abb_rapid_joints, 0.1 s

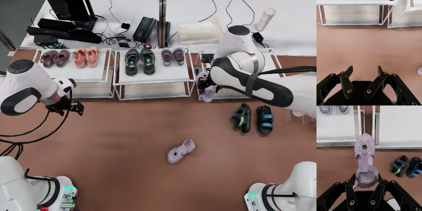R joints 78 4 -48 -114 7 115 21, 470 -231 276, -3 3 -100, 10 -99 -4, 75. L joints -49 -40 32 -155 22 117 -35, 335 438 253, 0 0 -100, 4 -100 0, 83. Camera 6 6 1012, 46 2 -89, 3 -100 0
T_ROB_R: MoveAbsJ [77.7,3.7,-48.5,-114.4,6.6,115.3,21.5], vmax, fine, tool0;
T_ROB_R: g_MoveTo 75.0;
T_ROB_L: MoveAbsJ [-49.4,-40.5,31.9,-154.9,21.5,116.6,-35.3], vmax, fine, tool0;
T_ROB_L: g_MoveTo 83.3;

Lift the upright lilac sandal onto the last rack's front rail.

T_ROB_R: MoveAbsJ [65.5,15.5,-47.2,-103.1,12.9,110.4,10.3], vmax, fine, tool0;
T_ROB_R: g_MoveTo 34.7;
T_ROB_L: g_MoveTo 83.9;
